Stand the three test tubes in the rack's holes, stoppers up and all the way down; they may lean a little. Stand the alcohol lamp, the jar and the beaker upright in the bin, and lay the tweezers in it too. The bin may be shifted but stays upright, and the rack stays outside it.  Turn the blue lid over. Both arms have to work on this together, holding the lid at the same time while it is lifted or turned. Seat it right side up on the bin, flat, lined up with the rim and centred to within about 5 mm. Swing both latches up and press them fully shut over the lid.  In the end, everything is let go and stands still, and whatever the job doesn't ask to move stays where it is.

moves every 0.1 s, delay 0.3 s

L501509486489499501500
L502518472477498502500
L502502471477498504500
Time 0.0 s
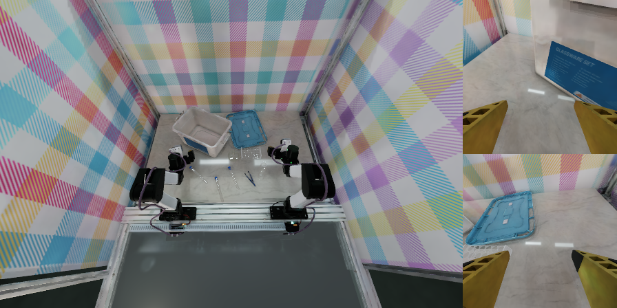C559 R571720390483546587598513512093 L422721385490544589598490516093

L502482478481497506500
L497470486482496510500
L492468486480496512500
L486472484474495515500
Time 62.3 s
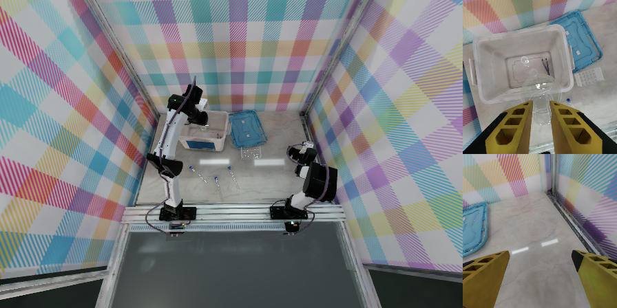C559 R604720386513547587597513478093 L460665400510590543597501475022

L464550543497500499500
L468552535497499498500
L472555529497499497500
L481552518497500498500
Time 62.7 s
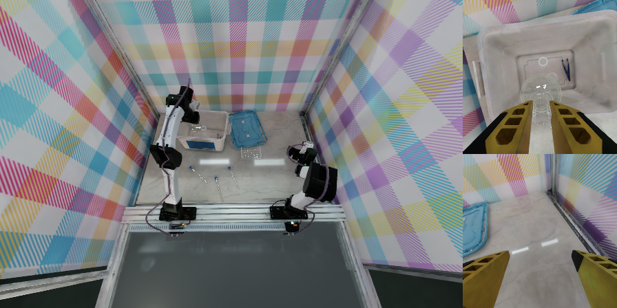C559 R604720386513547587597513478093 L443685415504594534598504480022

L489549511498501498500
L496541502498501498500
L499533497498501498500
L499514499
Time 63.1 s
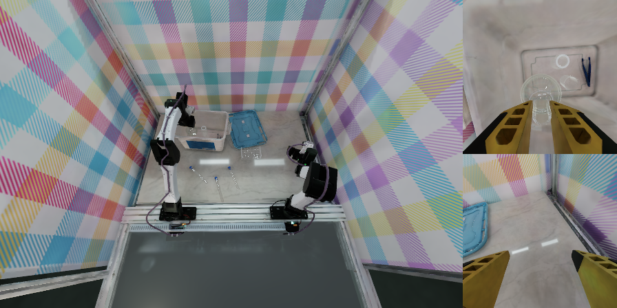C559 R604720386513547587597513478093 L435701420503596527598502482022

L499500503504501498500
L499491506505500498500
L499491504505500498500
L498491503504500499500
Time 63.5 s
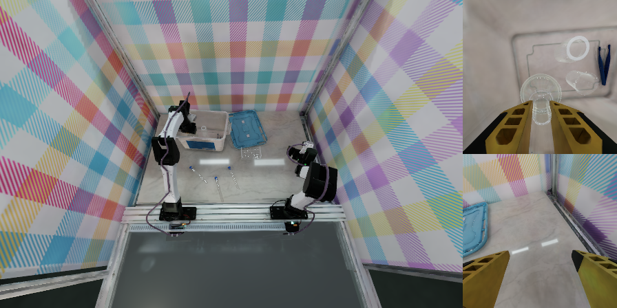C559 R604720386513547587597513478093 L435713418504598520598500482022

L498491503504500499500
L498491501503500499500
L498492500
L499491499
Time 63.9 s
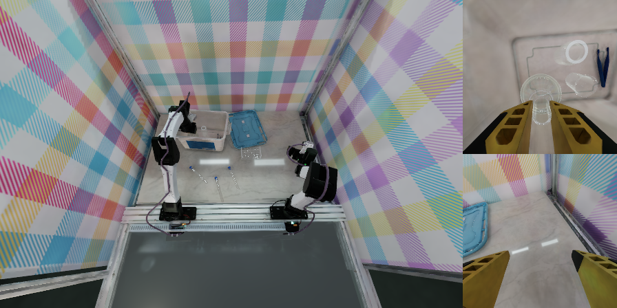C559 R604720386513547587597513478093 L435713418504598521598500481022

L500490500
L501490500
L501493500
L501497500
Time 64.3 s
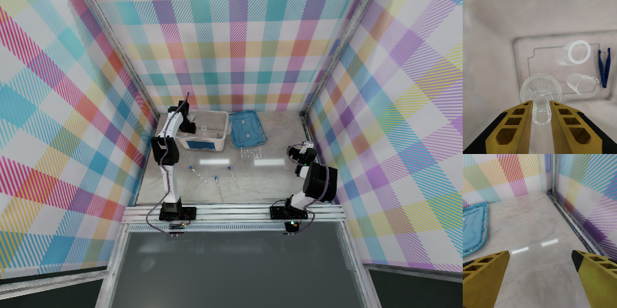C559 R604720386513547587597513478093 L434713419505598522598499482022

hold
L501503500
L501503500
L501503500
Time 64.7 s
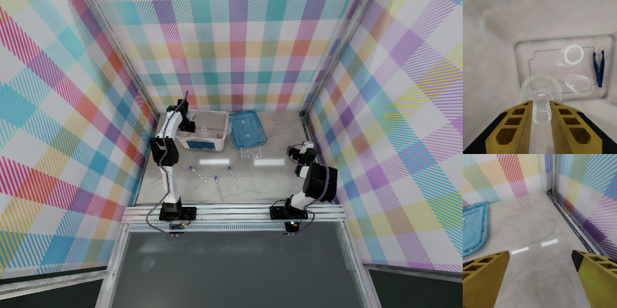C559 R604720386513547587597513478093 L434710419505597524598499482022

L501503500
L501503500
L500503500
L501503500
L501503500
L501510504502500500500
L501518508504500500500
L500524506503500500500
L500520504502500500500
L501512504
L501510502501500500500
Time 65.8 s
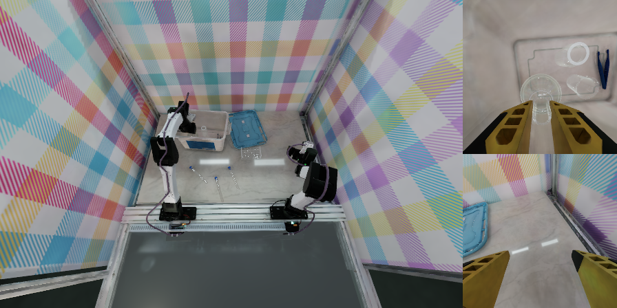C559 R604720386513547587597513478093 L434717418505597523598499482022

L500506500
hold
L500502500501500500514
L501502499500500500514
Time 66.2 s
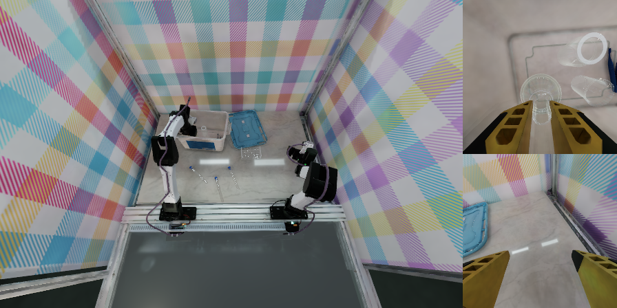C559 R604720386513547587597513478093 L434720419505597523598499482022

L501502499500500500509
hold
hold
hold
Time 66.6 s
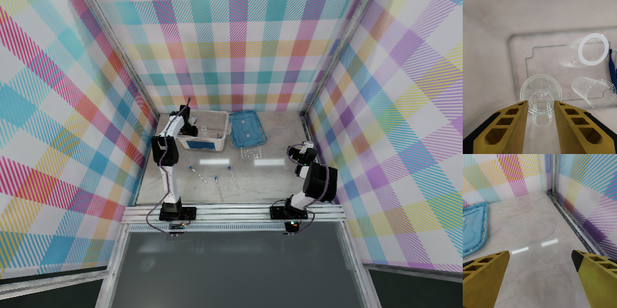C559 R604720386513547587597513478093 L434721419505597524598499482034

hold
L500498500
L500498500
L500498500
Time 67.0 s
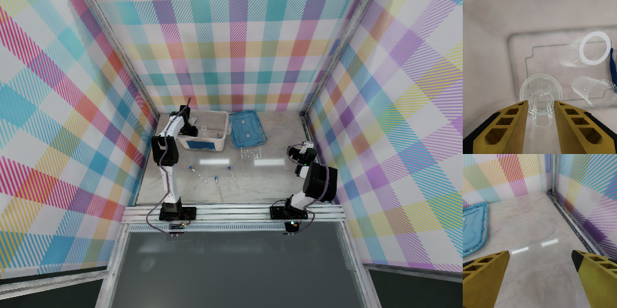C559 R604720386513547587597513478093 L434721419505597524598499482035

L500498500
hold
L499498500
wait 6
R495519499486503504500 L500489492497500500500
R489538498472507509500 L499479483493500500500
R473533516468502508500 L502464494499499498500
R459525531468497507500 L504452508506498496500
R447520535469491504460 L511447523515496490500
R442518533469488502460 L516446530521494484500
R443518529470486499460 L520438528527493477500
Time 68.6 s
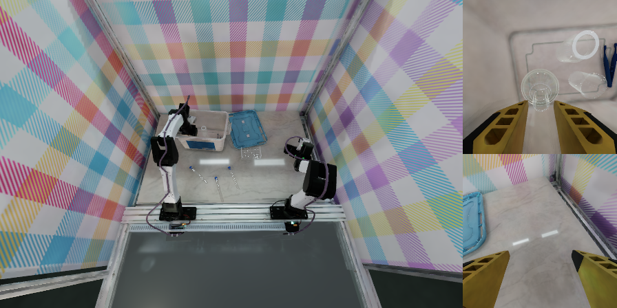C559 R597723394508563577597513479093 L434713418506597524598499482035

R445517527471484497464 L521426530533492471500
R452517524474483494473 L520416519537493466500
R457516522476481492491 L519408514540495464500
R464515522479480490500 L517405500542498464516
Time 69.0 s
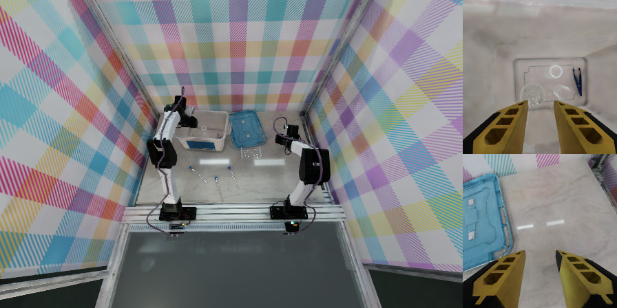C559 R577721412495577564599512494028 L440696423520587545598485486035

R467514524482480490500 L517402491543501465516
R473512526488483492500 L515407475543504468508
R477511527492486493500 L514410465544506471500
R486514512492491495500 L513419455543509475500
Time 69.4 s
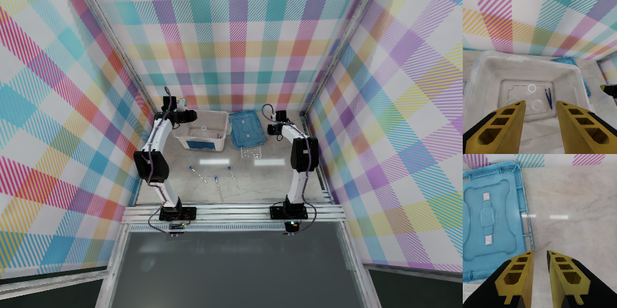C559 R564719427489584553599505511019 L444672419540557572590459482050

R492516499492494497500 L512425449542510478500
R496518489491496498500 L509439446538510482500
R497517489492497498500 L507452443533509485500
R497516492494498498500 L504466453525507490500
